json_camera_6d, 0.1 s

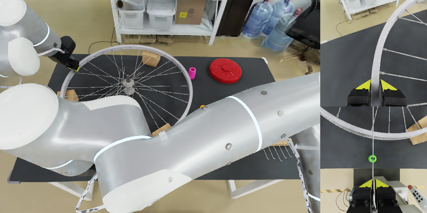R -168 202 556, 6 53 85, 100 -7 -2, 4. L -404 -181 877, 9 27 96, 93 33 -18, 14. Camera 722, 4 -56 -83
{"right": {"position": [-0.168, 0.202, 0.556], "rotation": [-0.051, -0.845, 0.532, 0.997, -0.075, -0.024], "gripper": 0.004}, "left": {"position": [-0.404, -0.181, 0.877], "rotation": [0.365, -0.906, 0.216, 0.926, 0.330, -0.183], "gripper": 0.014}}

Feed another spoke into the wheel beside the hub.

{"right": {"position": [-0.176, 0.204, 0.557], "rotation": [-0.051, -0.847, 0.530, 0.997, -0.075, -0.023], "gripper": 0.000}, "left": {"position": [-0.404, -0.180, 0.877], "rotation": [0.364, -0.906, 0.216, 0.927, 0.329, -0.182], "gripper": 0.000}}
